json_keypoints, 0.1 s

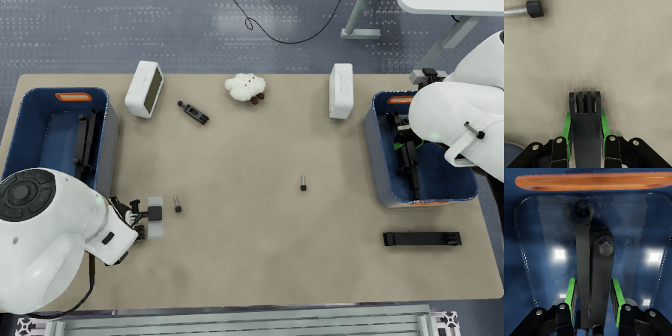R 601 -418 30, -1 0 -100, 1 -100 0, 45. L 387 263 20, 0 0 -100, -99 -17 0, 33. Camera 300 3 717, 33 -4 -94, -2 -100 3
{"right": {"points": [602.0, -417.8, 150.4, 600.5, -385.5, 30.4, 601.0, -450.2, 30.4]}, "left": {"points": [387.3, 263.4, 139.7, 360.8, 259.0, 19.7, 413.4, 267.9, 19.6]}}

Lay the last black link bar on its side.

{"right": {"points": [602.1, -417.5, 163.9, 600.3, -385.2, 43.9, 600.9, -450.0, 43.9]}, "left": {"points": [412.1, 237.3, 173.0, 389.3, 232.2, 54.9, 409.2, 235.9, 52.6]}}
